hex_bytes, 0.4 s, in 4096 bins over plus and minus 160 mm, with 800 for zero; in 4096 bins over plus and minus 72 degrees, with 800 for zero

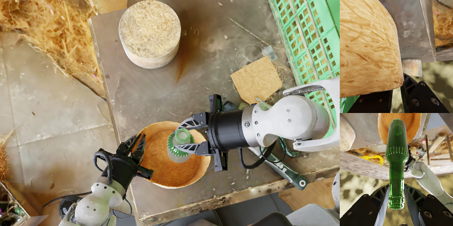R 18 846 128, -81 58 -4, 5 1 -100, 28. L -76 1091 166, 37 44 82, -92 8 38, 7. Camera 1192, 0 98 21, 100 0 0

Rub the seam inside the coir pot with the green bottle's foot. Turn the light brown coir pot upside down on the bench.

89A82E89B7F680A7F9FFF800800800800800800FFF
